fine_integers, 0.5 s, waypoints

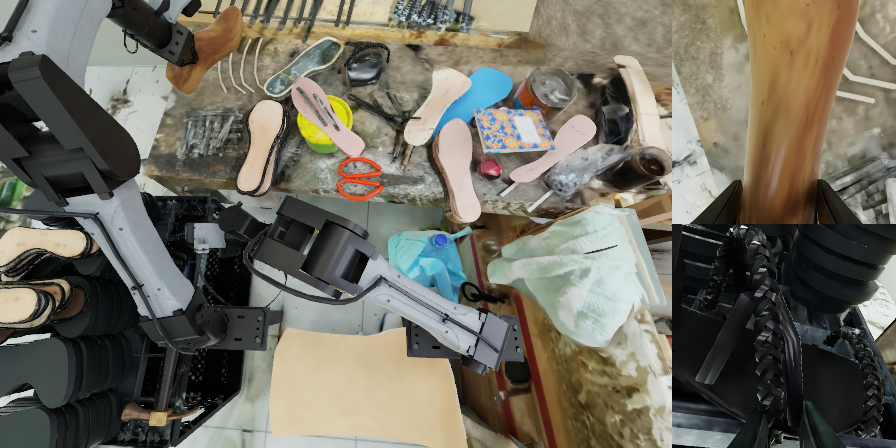R 206 338 -60, 9 94 -31, 95 1 32, 17. L 551 335 138, 45 1 -90, -42 -88 -22, 36. Camera 51 -19 586, 28 4 -96, 3 -100 -4
20573,33810,-5999,-13126,-16895,-13087,1716,55075,33491,13763,-28566,7127,-6675,3607

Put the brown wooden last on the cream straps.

20348,33924,-5938,-13263,-16837,-13156,1138,56707,32544,13963,-28366,7940,-7247,1511
